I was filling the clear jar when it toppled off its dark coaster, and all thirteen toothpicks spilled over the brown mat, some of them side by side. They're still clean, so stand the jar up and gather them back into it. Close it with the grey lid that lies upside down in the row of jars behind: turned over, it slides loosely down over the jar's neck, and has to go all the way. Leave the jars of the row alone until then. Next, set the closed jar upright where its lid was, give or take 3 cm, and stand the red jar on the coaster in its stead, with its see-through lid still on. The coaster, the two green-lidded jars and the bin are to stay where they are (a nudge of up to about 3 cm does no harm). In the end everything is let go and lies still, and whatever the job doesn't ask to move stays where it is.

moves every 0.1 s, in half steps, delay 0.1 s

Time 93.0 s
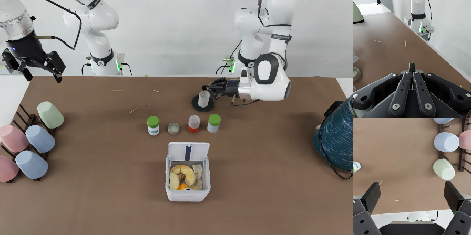C554 R404630379501600499400501507088e402579498 L535697438418541540544500590001e601581494

L502524488498498498514
L502512490498496498511
L500496492496496496510
L500484496496496494500
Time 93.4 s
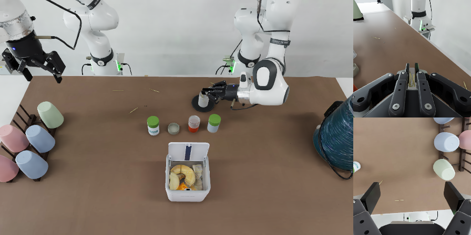C554 R404630379501600499400501507088e402579498 L534699437418540540543499590012e600582491

L478472504488496476506
L458462514482494460506
L414464536474494440506
L384468559470494428500
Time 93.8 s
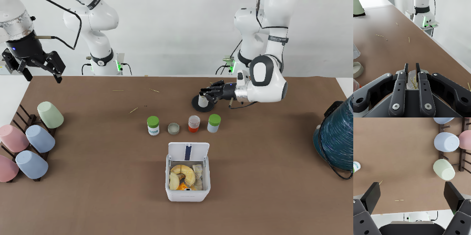C554 R404630379501600499400501507088e402579498 L528697435423552536541499591018e599581497

L366484575466494424500
L362498577466494426500
L368514567466494432500
L370524553468494438500
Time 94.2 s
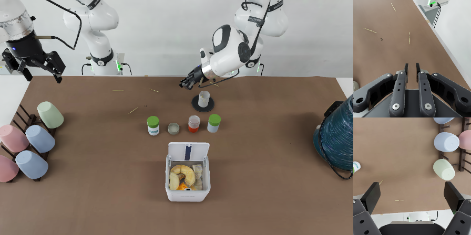C554 R404630379501600499400501507088e402579498 L505697448449582525540496592018e596578511

L378528535472494446500
L378530523474494452500
L380540513476492454500
L380546511476492454500
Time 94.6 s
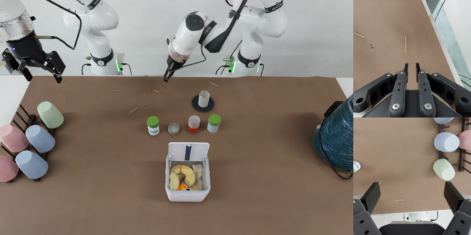C554 R404630379501600499400501507088e402579498 L491700455474595514538497593018e590580509

L386560511478494458500
L396570511482494462500
L424566504488496474500
L450556492492496486500
